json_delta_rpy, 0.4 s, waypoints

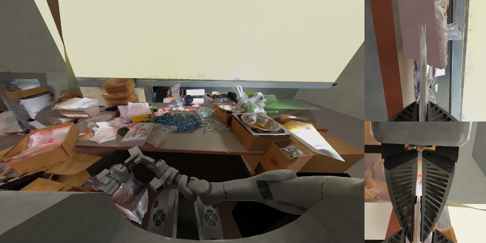R 187 263 43, 50 86 1, 0 -1 100, 27. L 221 308 40, 95 -31 -3, 2 -2 100, 8. Base. Camera -236 23 564, 86 0 -51, 0 -100 0

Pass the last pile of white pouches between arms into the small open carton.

{"right": {"position": {"x": -7.7, "y": -146.6, "z": -8.2}, "rotation": {"roll": -0.1, "pitch": -0.2, "yaw": -11.9}, "grip": 0.24}, "left": {"position": {"x": -79.8, "y": 97.5, "z": 0.2}, "rotation": {"roll": 14.9, "pitch": 19.1, "yaw": 12.7}, "grip": 0.01}, "base": {"forward": -0.1, "left": 0.1, "turn_left": 0.0}}
